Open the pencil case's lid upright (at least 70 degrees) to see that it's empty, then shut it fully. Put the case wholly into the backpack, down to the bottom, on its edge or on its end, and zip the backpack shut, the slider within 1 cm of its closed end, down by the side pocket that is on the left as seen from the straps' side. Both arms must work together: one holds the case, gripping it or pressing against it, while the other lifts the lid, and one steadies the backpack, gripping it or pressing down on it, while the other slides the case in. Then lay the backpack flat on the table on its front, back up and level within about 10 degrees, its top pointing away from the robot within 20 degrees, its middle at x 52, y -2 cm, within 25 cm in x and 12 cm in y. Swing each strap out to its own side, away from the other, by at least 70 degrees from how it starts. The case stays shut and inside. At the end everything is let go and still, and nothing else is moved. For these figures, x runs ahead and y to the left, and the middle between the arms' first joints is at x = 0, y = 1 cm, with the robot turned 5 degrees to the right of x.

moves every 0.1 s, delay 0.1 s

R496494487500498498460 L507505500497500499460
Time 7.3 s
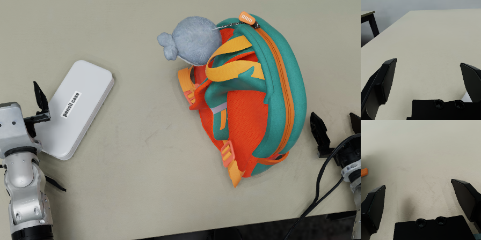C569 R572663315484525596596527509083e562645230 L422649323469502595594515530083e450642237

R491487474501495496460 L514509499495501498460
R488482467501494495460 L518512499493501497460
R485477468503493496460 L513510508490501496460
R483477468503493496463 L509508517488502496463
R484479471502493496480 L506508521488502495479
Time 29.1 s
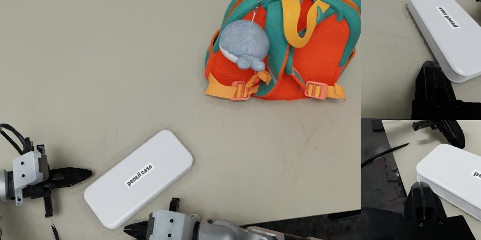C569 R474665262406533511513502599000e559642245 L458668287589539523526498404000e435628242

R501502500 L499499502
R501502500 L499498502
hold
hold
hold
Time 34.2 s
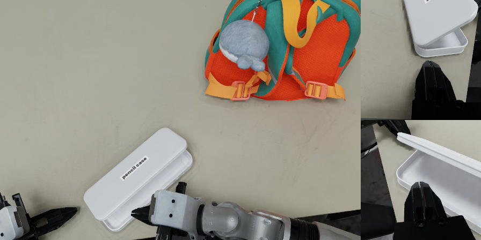C569 R477664268409540512514501599000e560640249 L453666270583535544548498412000e428621221

R503506497 L515498488501497499500
R503506497 L513500488
R502505498 L510501489500499499500
R502503499 L508501490
R501502499 L507501491499498500500
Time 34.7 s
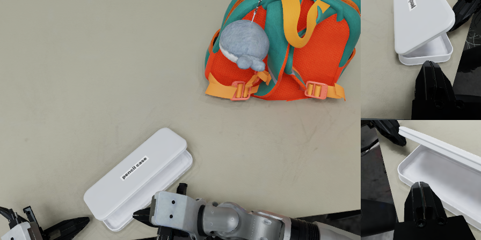C569 R478665267410542511512502599000e561639249 L459665266581533548551501414000e427618216

L507502490
L507502490
L506502491498499499500
L504501492
L502502494
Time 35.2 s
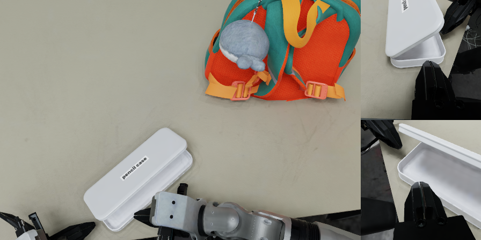C569 R478665267410543510512502599000e561639249 L461665264580533550553501415000e427617214

L501502495
L500502495
L500502495
L500502495
L500502497
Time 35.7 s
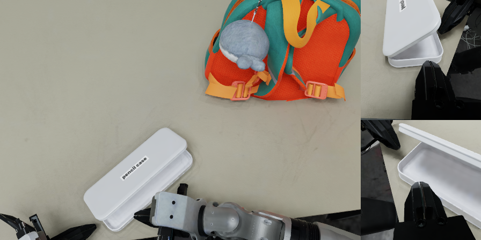C569 R478665267410543510512502599000e561639249 L462665263580533550552500415000e427616214

hold
hold
hold
hold
R499502504 L505498501
R497505507 L510496503
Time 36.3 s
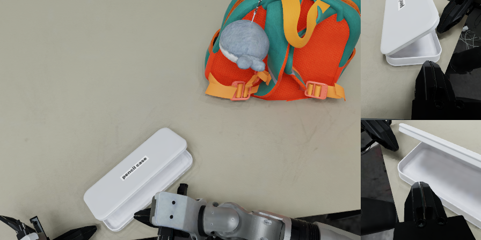C569 R478666267410543510512502599000e561639249 L462665263580533550553499415000e427616214

R498508508 L514496503
R499508507 L514497504
R501509504 L513499506
R502511503 L512499507
R503511502 L506495506
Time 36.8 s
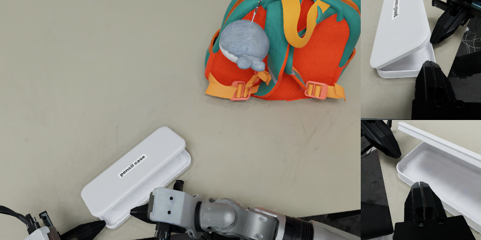C569 R476666269409539510511502599000e559640249 L466664265580533550554499416000e426615215

R504511501499501497500 L502490504
R504511501499501496500 L498486506
R505511501499501496500 L496483509
R505511500499501496500 L493481513
R505510500499501496500 L491481514
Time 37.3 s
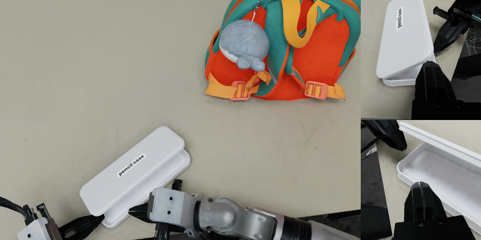C569 R476666269408538510511501599000e559640249 L465659268579534550554499416000e425611217

R505511500498501496500 L494486510
R505511500498501496500 L495488511
R505511500498501496500 L494489511
R505509500498501496500 L493490512
R505509500498501496500 L495493509
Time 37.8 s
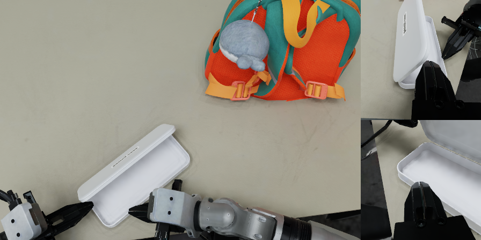C569 R476666269408537510511500599000e559641249 L462655272579534550554498416000e424607219

R505509500498501496500 L496494508
R505509500498501496500 L495495507
R504509500498501496500 L495495508
R505509500498501496500 L495495508
R505509500498501496500 L495495508
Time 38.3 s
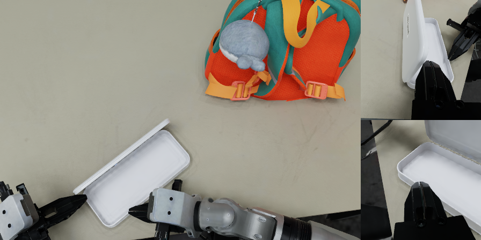C569 R476666269408538510511500599000e559641249 L459653275580534550554498416000e424607220

R505509500498501496500 L497496507
R504509500498501496500 L498497505
R504509500498501496500 L500497503
R505509500498501496500 L501497502
R505509500498501496500 L501497502
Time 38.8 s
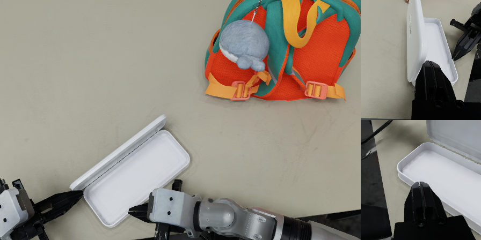C569 R476666269408538510511500599000e559641249 L458653276579534550554498416000e424607221

R505509500498501496500 L501496502
R505509500498501496500 L501497502
R505509500498501496500 L501498501
R505509500498501497500
R505509500498501497500
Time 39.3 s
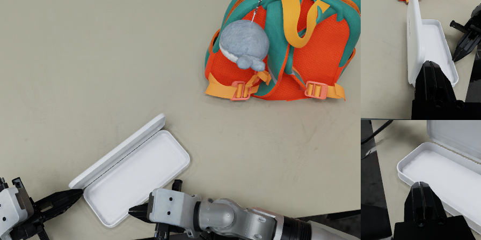C569 R476666269408538511511500599000e559641249 L458652276580533550554499416000e424607221

R505509500498501496500
R505509500498501496500
R505509500498501496500
R505509500498500496500 L492502494
R504509500498500496500 L484503488
R505509501498501496500 L479502488
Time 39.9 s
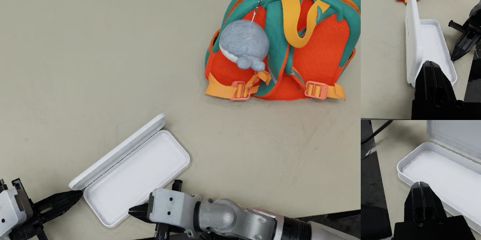C569 R476666269408538511512500599000e559641249 L457652275580533549553499415000e424608221

R505509501498501496500 L480500491
R505509501498501496500 L480498506
R505509501498501496500 L480498518
R505509501498501496500 L488501526
R505509501498501496500 L497505525
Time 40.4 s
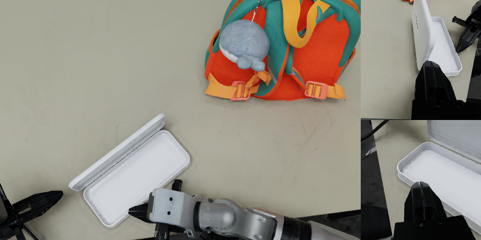C569 R476666269408538510511500599000e559641249 L450651277581532550552501415000e424609221

R505509501499501496500 L508506516497499500500
R505509501498501496500 L515506508497499501500
R505509500498501496500 L518504494
R505509500498501496500 L520501484
R505509500498501496500 L520503477
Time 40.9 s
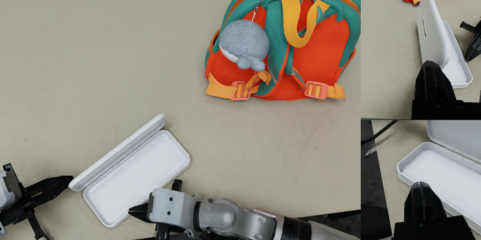C569 R476666269408538510511500599000e559640249 L454653281580533550553498415000e424611223

R505509500498501497500 L521505478
R509505498498501497500 L519512479
R513500495498501497500 L518517480
R525498498500499496500 L514521482
R529489502503498499500 L512523484
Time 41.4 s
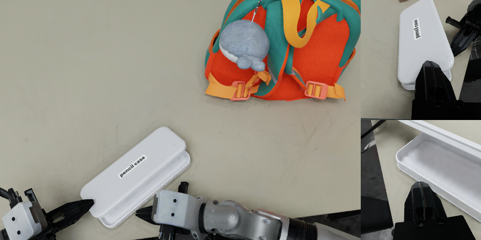C569 R480669269411544511512501599000e561639248 L463657272580532550553499415000e425610219

R527483514508495501500 L506521489
R523483522511493501500 L503517492
R523484530513492500500 L502514495
R516489523510495500500 L502509496
R517489524510495500500 L501508497
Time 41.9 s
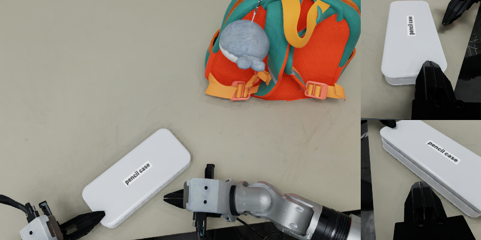C569 R492665276411545509505489599000e569632249 L466663269580532550553500415000e426616217

R520487527512493499500 L500508497
R527486535514493498500 L500510497
R518489525510495499500 L500510496
R519489525510495499500 L500510495497500502500
R522487528512494499500 L500511494496500502500
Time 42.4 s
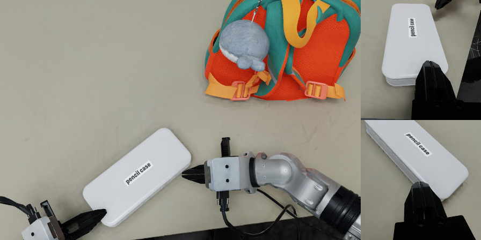C569 R500663285412547506494477597000e570628252 L466664270580530552554502416000e427618217

R528485535515494498500 L500511494496500501500
R520488526511496499500 L500511494495500501500
R515494526513494498500 L500510494495500501500
R514498530517491498500 L499510493495500502500
R503509527519491497500 L496506491495500502500
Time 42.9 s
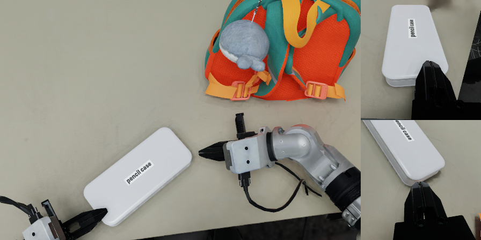C569 R508661296413549504483462591000e567627257 L466664270581528552553503416000e427619217

R494518517517492497500 L494503489495500502500
R489521509514494496500 L493501489495500502500
R492515508511496497500 L495500491496500501500
R497506506507498499500 L492501491
R500499505504499500500 L489502490
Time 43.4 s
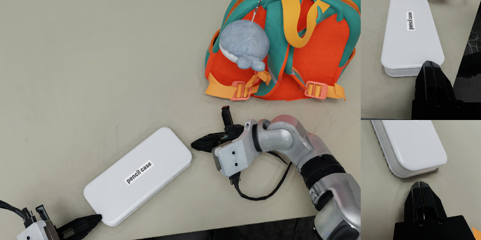C569 R504670301414551505472446579000e556630262 L464664267580533550553501415000e426616216

R501495505 L487503490
R499493505 L491503492
R499493505 L495504495505501506500
R499493504 L496505496510503512500
R499495503 L497507496513505516500
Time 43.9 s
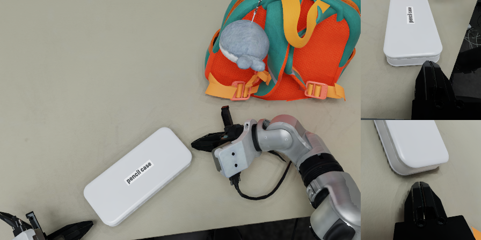C569 R504670301415552505471444578000e555630263 L460664265579534550552505415000e426616215

R499496502 L497506497514505517500
R500497502 L498506498514505517500
R500497502 L498506498514505517500
R500498502 L499505499514505517500
L498506499514505518500
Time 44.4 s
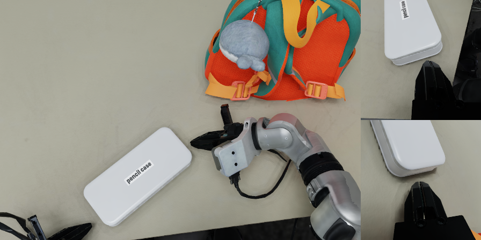C569 R504669302414551505471443577000e555630263 L459667264573544552540535415000e427615213

L498505499514505517500
L498505500515505517500e504502487
L499503500510503511500e504503490
L499501500505501506500
L499500500
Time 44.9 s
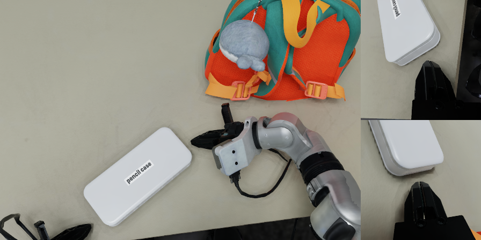C569 R504669302414551506472443577000e555630263 L459668264566550556523557421000e428614209

hold
hold
hold
hold
hold
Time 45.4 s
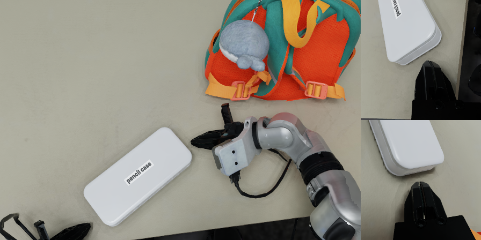C569 R504669302414551506472443577000e555630263 L458668264565551557523558422000e428614209

hold
hold
R497502497 L507503503499500499500
R492503494 L515504508
R490504491 L517503511
R491506490 L516503509
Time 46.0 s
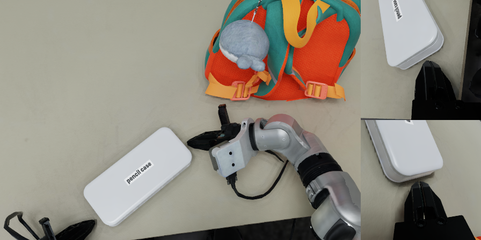C569 R502669301413549506473443577000e555630263 L461669266565550557523558422000e428615209

R494504492 L511502506
R495503493 L509500504
R493503491 L508497503
R493503490499497500500 L508496503500502497500
R493499489492499502500 L507491504496500494500
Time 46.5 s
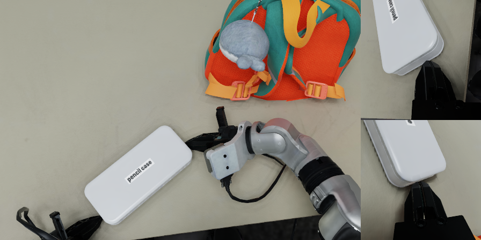C569 R501669301415551510475443578000e558630261 L463671268564553556523557421000e428617210

R493494489485502503500 L507487504492499491500
R494490489480504505500 L507483505490497488500
R493487489479505506500 L508480505490497487500
R493486490479505507500 L508480506490497487500
R493486489479505507500 L508480506490497487500
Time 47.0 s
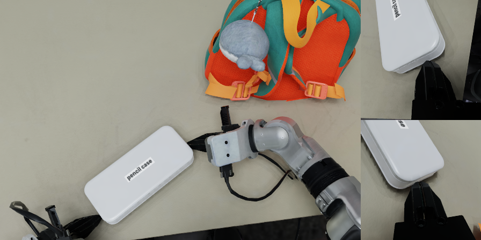C569 R502667300415551507484462591000e560630260 L463668268567555551531541414000e426613212

R493486488479505507500 L508480507490497486500
R494486487479504507500 L508479507490497486500
R494487487478504507500 L508480508491497486500
R495487487478504507500 L509480509491497486500
R495488486478504507500 L508480509491497487500
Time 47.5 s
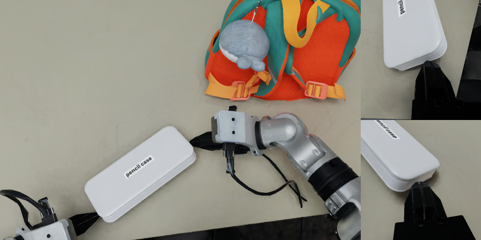C569 R504662300412548504500491600000e563628259 L463664268571554545542518411000e425609215

R495488485479504508500 L508480509491497487500
R495488484479504508500 L508480510492497486500
R495488485479504508500 L509480511492497486500
R494489485478504508500 L508481510492498486500
R494490484478503508500 L507482510492498487500
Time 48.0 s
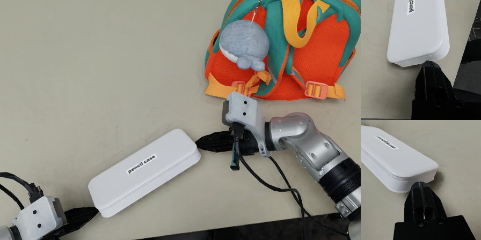C569 R506658298410544504515521597000e566626258 L463660270576551540550494414000e424607218

R495490483478503508500 L507482510492498486500
R494490483478503508500 L507482509492498486500
R494491483478503509500 L507483509492498486500
R494491484478504509500e500506495 L506484509492498487500
R495492484478504509500 L506485509492498487500
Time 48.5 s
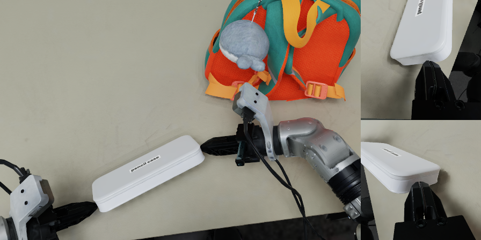C569 R508657296409540504525550583000e568625257 L463658272581546537553470421000e424607220

R494491486478504509500 L506486508492498486500
R494491487479504510500 L507488507492498486500
R495492487478504510500 L507488507492498486500
R496494487478504510500 L507488507492498486500
R496494488478505509500 L507488506491498485500
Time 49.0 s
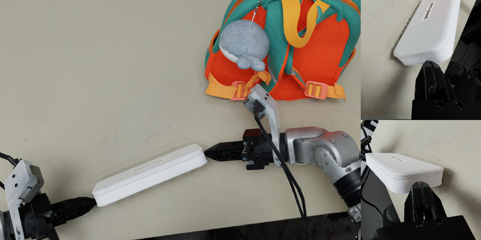C569 R510656293407535504531574560000e569627255 L463657273584541535553450431000e424609222

R496495489478505509500 L507489506491498485500
R495494489478505509500 L507489506491498485500
R495495490478506508500 L507489505491498485500
R494495490478506508500 L506490504490498486500
R493494491478505509500 L506490503490498486500
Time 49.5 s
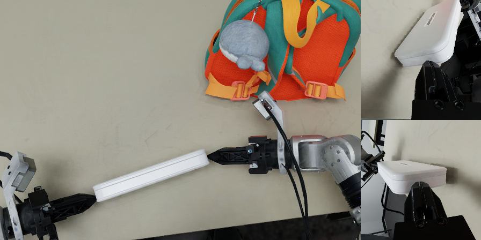C569 R511655292405531507532590531000e569628254 L463657274588534534547431445000e424611225

R493495492478505509500 L506490503490498486500
R493495492485502507500e492512497 L506490503495499489500
R493496492492500505500e493511497 L506490504499500492500
R494496492497497504500 L506489504502501494500
R494498490498496503500 L507489504503502494500
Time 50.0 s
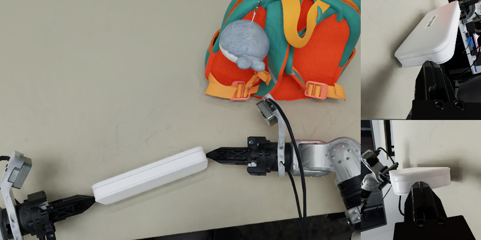C569 R510655292404527511528596508000e568631253 L463657274589530533543420457000e424613226

R495498491498496502500 L506489505504502494500
R495498492499496502500 L506489505504502495500
R494498491499496502500 L506489505504502495500
R494499492499496502500 L506489505504502495500
R494498492499496502500 L506489504504502496500
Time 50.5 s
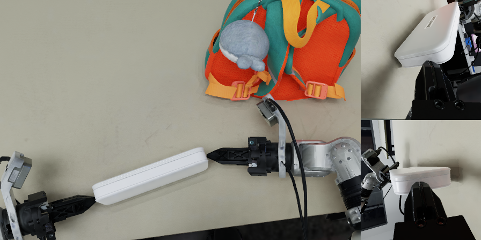C569 R511654292404527510528596508000e568631253 L463657274590529533542419458000e425613226

R494498492499496502500 L506489504505502496500
R494498491499496502500 L506489504505502495500
R494498492499496502500 L506489505505502495500
R494498492499496502500 L506489505504502495500
R494499492499496502500 L506489505504502496500
R494499492499496502500 L506489505504502496500
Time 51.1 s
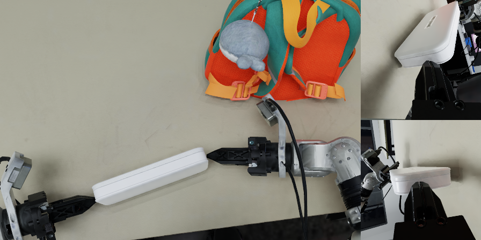C569 R511654292404527510528596508000e568631253 L463657274590529533542419458000e425613226

R494502492499496502500 L506488505504502496500
R494505492499496502500 L506486505504502496500
R494507492499497502500 L506487505505501496500
R494508493499497502500 L505488506505501495500
R495505492498497502500 L502489506505501495500
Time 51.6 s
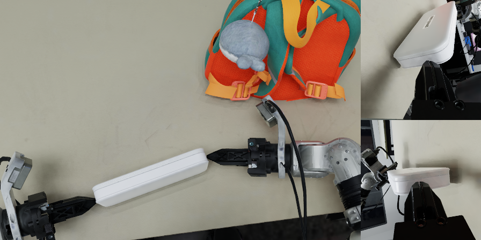C569 R511656292404527510527596508000e567631253 L463657273590529532541419458000e424612226

R496505492498496501500e493507499 L500489505505501496500
R498501493498496502500e495506500 L496488502505501496500
R502499495499497501500 L491489501504501496500
R508498497 L493491503512503499540
R514498502 L494497505518504503540
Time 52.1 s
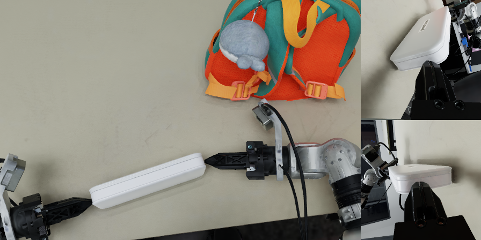C569 R510656290403524506524597507000e566633253 L461655273591526533539419456006e424613225

R518499503506504495540 L498499506523506504540
R519499501511508491540 L498500505524506505532
R517493502516510490540 L498501505524506505518
R516487505519511491540 L497500505524506505507
R516487505519511491535 L498501504524505505500
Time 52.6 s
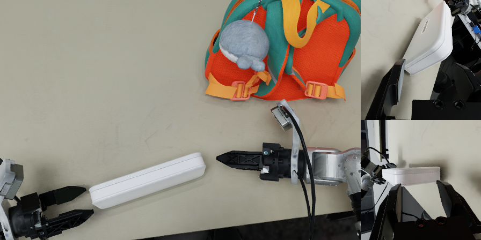C569 R517656291407531518534593517052e571632247 L460657274591523534541439432061e426617224

R517488505519511491520 L498500505524505506500
R516487506519511490506e504506475 L498500504524506506500
R517488506520511489500e501507476 L497501504524506506500
R519491508520512488500 L498501504524506506500
R520492508519512487500 L498502504524506507500
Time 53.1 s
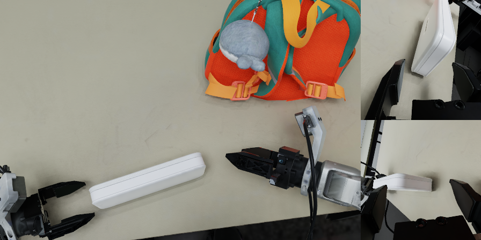C569 R523651293415533541548581534079e574634236 L460659275591520535540468414062e428623224

R518492509519512488500 L498502503523506507500
R517492508519512488500 L497502503523506506500
R517493510519512488500 L498500502516505504500
R517493510518512488500 L498499502508503503500
R517494511518512487500 L499498501503502501500
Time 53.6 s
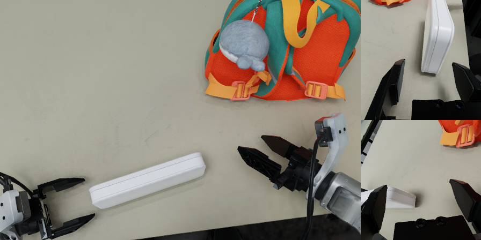C569 R529647297428529564564563544079e574636227 L459661275592519535536496407062e431628225

R516495511518512487500 L500497501
R515495512518512487500 L500497502e497495505
R515495511517512487500 L501497502e497494505
R514496511517511487500
R513497511517511487500
